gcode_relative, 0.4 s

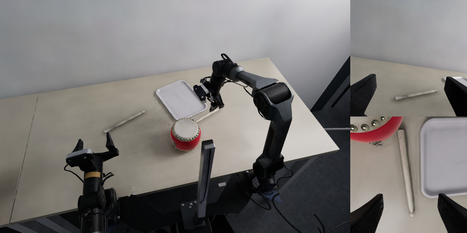R 360 -179 129, 9 12 -99, 95 27 12, 74. L 184 300 227, 100 -1 0, -1 -99 13, 94. Camera -292 105 895, 61 -12 -78, -20 -98 0

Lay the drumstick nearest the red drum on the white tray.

T1 G91 G1 X1.0 Y2.9 Z-4.6 A-0.2 B1.0 C1.8 S73.9
